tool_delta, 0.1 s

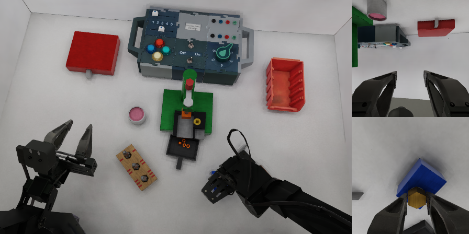R 140 726 44, -1 100 1, -75 0 -67, 24. L -225 590 154, 23 31 92, -97 0 24, 45. Camera 774, 1 96 29, 100 -1 0

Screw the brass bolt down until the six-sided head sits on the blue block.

R501502501500500500476 L500500500500500500501
